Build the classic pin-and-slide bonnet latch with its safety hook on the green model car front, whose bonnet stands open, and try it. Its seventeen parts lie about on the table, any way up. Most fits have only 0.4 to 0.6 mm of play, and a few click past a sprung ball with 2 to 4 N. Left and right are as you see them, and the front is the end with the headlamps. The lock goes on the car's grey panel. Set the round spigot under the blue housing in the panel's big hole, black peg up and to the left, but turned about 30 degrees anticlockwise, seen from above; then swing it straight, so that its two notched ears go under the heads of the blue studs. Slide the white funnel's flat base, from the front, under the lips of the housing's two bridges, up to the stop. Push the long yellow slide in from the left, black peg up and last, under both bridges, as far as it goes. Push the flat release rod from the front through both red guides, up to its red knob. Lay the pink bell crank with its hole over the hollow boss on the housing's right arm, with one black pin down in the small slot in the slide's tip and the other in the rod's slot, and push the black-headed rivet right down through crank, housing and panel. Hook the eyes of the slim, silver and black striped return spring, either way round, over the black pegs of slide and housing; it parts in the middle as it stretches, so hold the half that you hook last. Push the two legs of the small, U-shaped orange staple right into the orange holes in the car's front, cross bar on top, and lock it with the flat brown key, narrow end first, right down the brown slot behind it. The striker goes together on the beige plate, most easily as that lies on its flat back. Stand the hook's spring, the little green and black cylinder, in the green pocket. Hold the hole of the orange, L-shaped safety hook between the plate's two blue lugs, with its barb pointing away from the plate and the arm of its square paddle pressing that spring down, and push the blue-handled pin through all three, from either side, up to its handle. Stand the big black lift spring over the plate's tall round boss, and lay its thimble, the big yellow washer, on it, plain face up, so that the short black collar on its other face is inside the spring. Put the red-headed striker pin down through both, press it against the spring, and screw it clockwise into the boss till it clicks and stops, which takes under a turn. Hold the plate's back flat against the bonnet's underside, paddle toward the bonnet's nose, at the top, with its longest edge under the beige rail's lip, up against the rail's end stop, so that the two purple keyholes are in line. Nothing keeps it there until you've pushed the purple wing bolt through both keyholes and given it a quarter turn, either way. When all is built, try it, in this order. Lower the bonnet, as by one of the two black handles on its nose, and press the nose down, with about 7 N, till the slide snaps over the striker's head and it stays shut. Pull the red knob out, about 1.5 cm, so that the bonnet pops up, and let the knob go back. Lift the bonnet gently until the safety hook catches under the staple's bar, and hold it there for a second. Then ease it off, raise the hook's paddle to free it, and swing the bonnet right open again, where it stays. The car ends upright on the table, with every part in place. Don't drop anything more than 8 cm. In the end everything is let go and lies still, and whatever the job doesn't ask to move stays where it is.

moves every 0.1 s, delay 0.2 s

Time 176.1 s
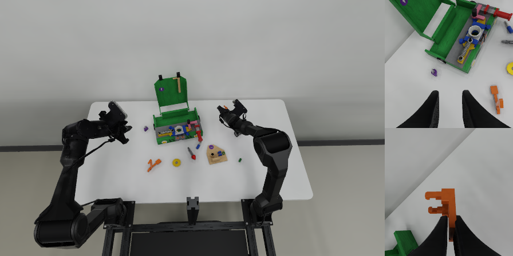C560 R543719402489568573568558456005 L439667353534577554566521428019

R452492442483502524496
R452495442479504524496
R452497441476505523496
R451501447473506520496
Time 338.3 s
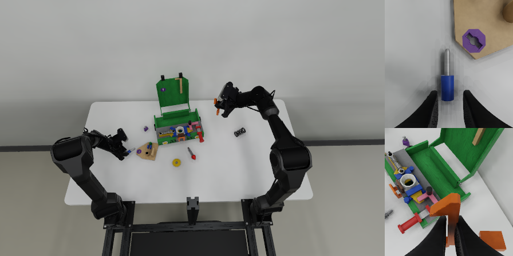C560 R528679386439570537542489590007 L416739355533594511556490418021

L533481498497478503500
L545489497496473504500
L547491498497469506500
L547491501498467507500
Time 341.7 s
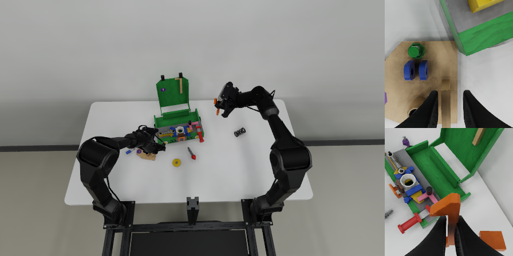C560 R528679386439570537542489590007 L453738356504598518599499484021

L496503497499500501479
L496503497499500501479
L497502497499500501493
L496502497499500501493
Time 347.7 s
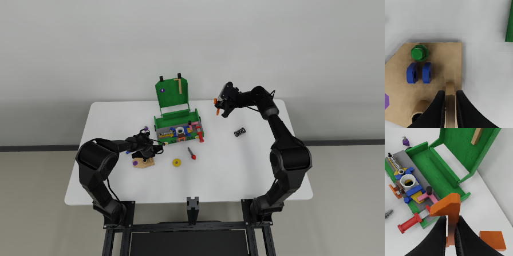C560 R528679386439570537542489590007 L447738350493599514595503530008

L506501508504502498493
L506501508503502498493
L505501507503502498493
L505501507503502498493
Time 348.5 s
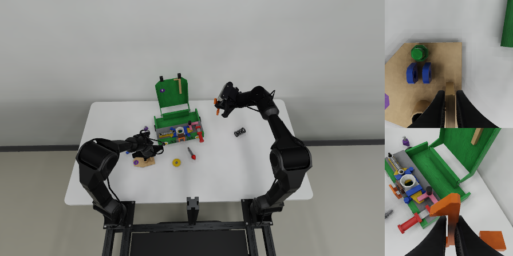C560 R528679386439570537542489590007 L448738351494599516595501530008

L503500503
L502500503
L503500503
L503500503
L503500503
L503500503
L503500503
L502500503
L502500503501501499514
L503500503501501499510
L503500503501501499506
L502496503
L501495503
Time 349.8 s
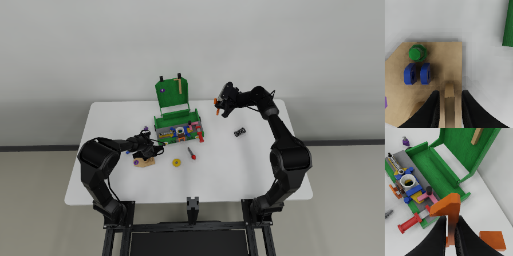C560 R528679386439570537542489590007 L448740351494599515595501530018

L501496502
L501496502
L501496502
L501497502
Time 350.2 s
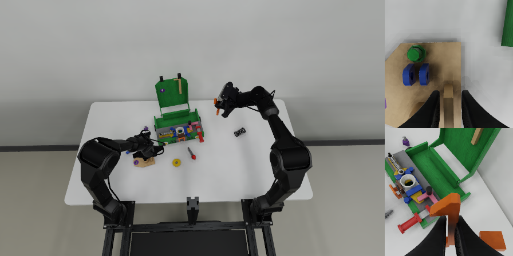C560 R528679386439570537542489590007 L448740351494599516596501529018

hold
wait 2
L500494500
L500490499
L501484497
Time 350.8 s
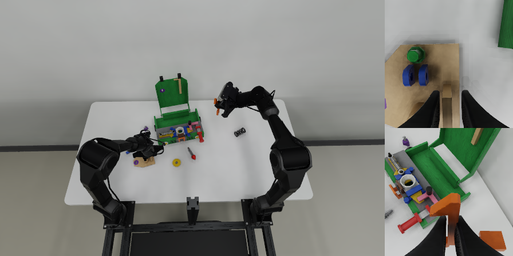C560 R528679386439570537542489590007 L449739352495598517596500529018

L501480495
L498476494498495499500
L494473494497491498500
L486481495496481496500
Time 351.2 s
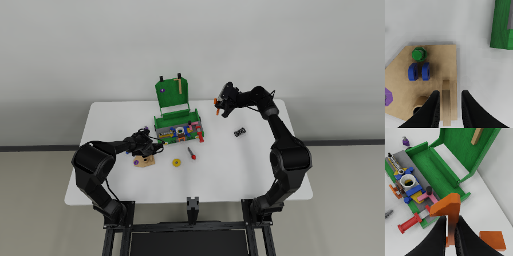C560 R528679386439570537542489590007 L449733352495598518596499529018

L479490496495474494500
L475498497494469492500
L475500498494466491500
L476501498495465490500
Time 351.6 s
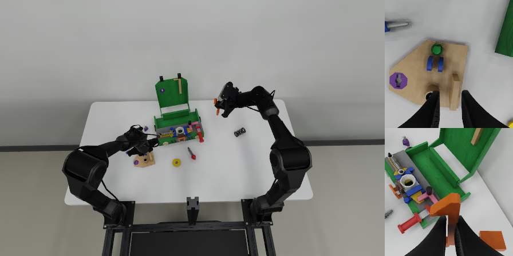C560 R528679386439570537542489590007 L444727351497599514588496547018

L477501497495464490500
L478500497495465490506
L478501495494465490506
L478501495495465489505
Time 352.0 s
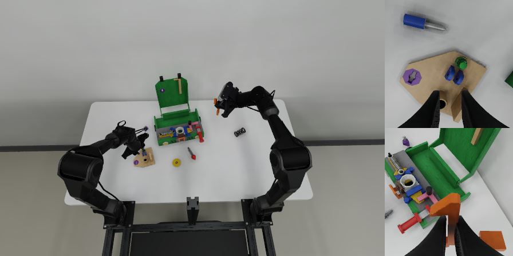C560 R528679386439570537542489590007 L436726352503599511563490577019

L478500495495465489500
L479499495496465489500
L480499495496465488500
L480499495496465488500
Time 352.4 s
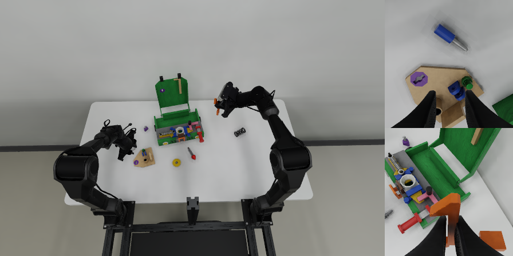C560 R528679386439570537542489590007 L427725353511599511528487595025

L480498496496465488500
L480498497497465487506
L480498497497465487506
L483502498498468487500
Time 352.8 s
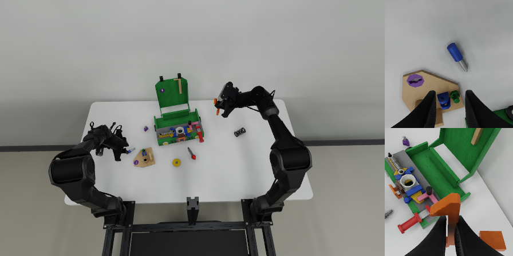C560 R528679386439570537542489590007 L419724353518597515488487598026

L486505499498470488500
L493519500498478491500
L499532501498485494500
L501528500498492497500
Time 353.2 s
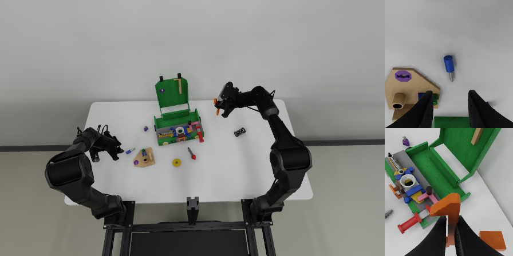C560 R528679386439570537542489590007 L413724354523595522454491588030

L502517498498496498500
L501508498
L502506496
L502506496
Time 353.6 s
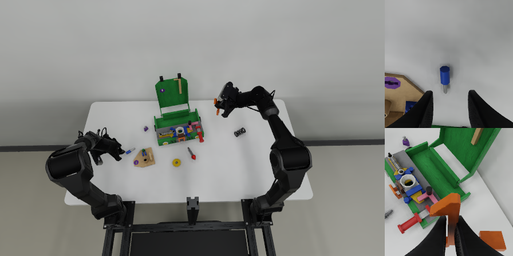C560 R528679386439570537542489590007 L412730355524594524445493583030

L502506496
L502505496
L501503497
L501502498
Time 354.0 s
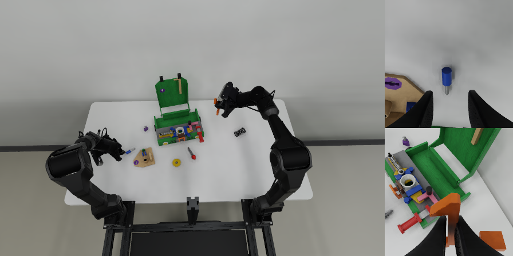C560 R528679386439570537542489590007 L412731354525594523444494583030

hold
hold
hold
hold
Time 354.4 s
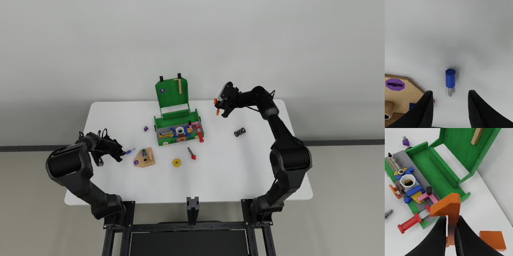C560 R528679386439570537542489590007 L413731354525594522444495583030

L502507503
L504515505
L506519507501501501500
L506518507
L505514506
L504511505
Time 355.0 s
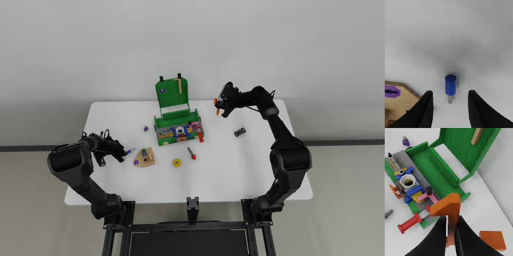C560 R528679386439570537542489590007 L414736355525594522444495583030

L504510504
L504508503
L503508502
L503508502
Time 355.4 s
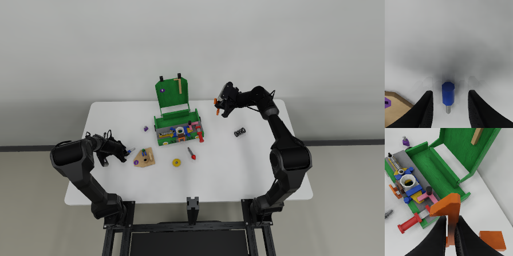C560 R528679386439570537542489590007 L415740357525594523444494583030

L503508502
L503505502
L502502501
hold
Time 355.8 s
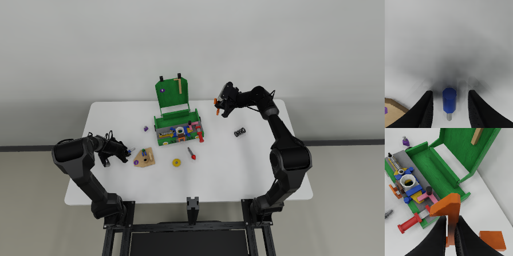C560 R528679386439570537542489590007 L415743357525594523444495583030

hold
hold
L502501500499501500469
L502501500499501500469
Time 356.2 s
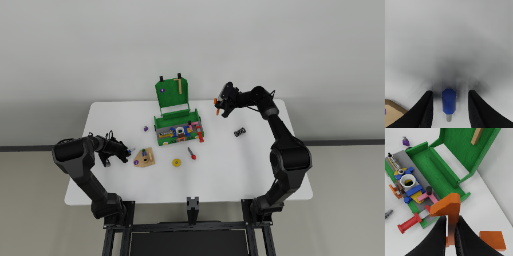C560 R528679386439570537542489590007 L416743357525594523444494583030

L500500501500500500484
L500500501500500500489
L499500501500500500489
L500500500500500500489
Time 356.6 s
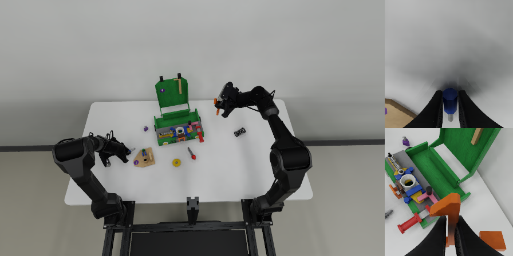C560 R528679386439570537542489590007 L416743357525594523445495583012

L499500501
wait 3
R479508493499495502493 L500495500
R457516486499490504493 L500490500
R441523481498486505493 L499483501
R436528478498485506493 L501476501
R436528478498485506493 L502469498500504500490
R437527479498486506493 L503466493500507499490
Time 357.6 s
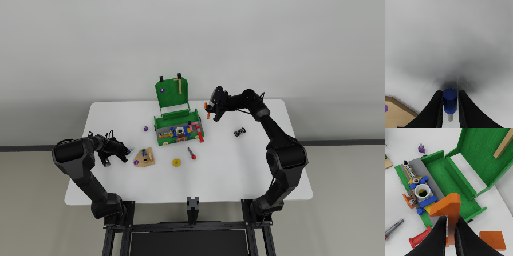C560 R515683382433568529532491594007 L415741357524594522444495583012

R437526479498486506493 L504475484498513499490
R437525479499486506493 L504486477497518498490
R437524480499485506493 L507499478497519498490
R436521481500485507493 L510507481499519497490
